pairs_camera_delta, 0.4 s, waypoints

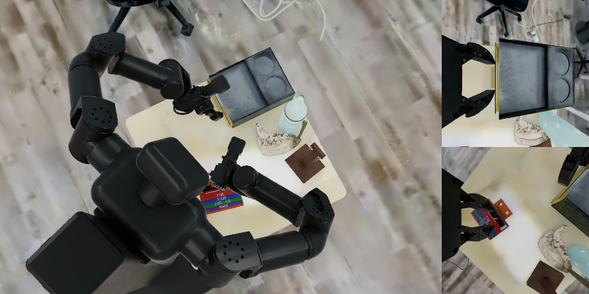R 11 124 1907, 0 20 98, 92 38 -8, 38. L -23 -155 2008, 35 2 94, 44 88 -18, 75. Camera 1981, 0 -20 -98

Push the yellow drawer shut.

R: position x=+5 y=-1 z=+1 rotation rx=+0.0 ry=-2.5 rz=-11.5 grip=+1 | L: position x=+0 y=+0 z=+0 rotation rx=+0.0 ry=+0.1 rz=+0.1 grip=+1
